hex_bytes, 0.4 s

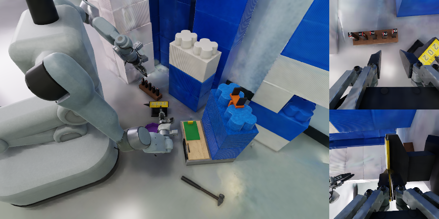R -32 913 736, -12 0 99, 0 100 0, 4. L -141 747 896, 27 93 25, 68 0 -73, 33. Camera 1022, 0 79 62, 100 0 0

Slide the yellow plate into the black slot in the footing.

8485C975C73474377AFFF800800800800800800AB2
